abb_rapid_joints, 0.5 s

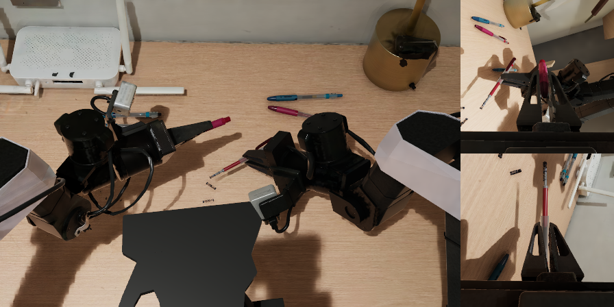R joints 26 116 -32 -53 20 -96, 358 -95 66, 52 65 -56, 50 30 81, 8. L joints -32 125 -46 -75 -36 -58, 370 -18 166, 35 -93 -9, -28 -19 94, 10. Camera -11 7 851, 44 -8 -90, -13 -99 3
T_ROB_R: MoveAbsJ [25.8,116.4,-32.2,-53.1,19.5,-96.2], vmax, fine, tool0;
T_ROB_R: g_MoveTo 8.2;
T_ROB_L: MoveAbsJ [-32.3,125.5,-46.5,-75.4,-36.3,-58.2], vmax, fine, tool0;
T_ROB_L: g_MoveTo 10.3;

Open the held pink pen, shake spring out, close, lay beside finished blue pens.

T_ROB_R: MoveAbsJ [31.3,116.1,-33.2,-48.6,7.7,-102.1], vmax, fine, tool0;
T_ROB_R: g_MoveTo 0.0;
T_ROB_L: MoveAbsJ [-32.4,125.5,-46.5,-75.4,-36.2,-28.6], vmax, fine, tool0;
T_ROB_L: g_MoveTo 0.0;
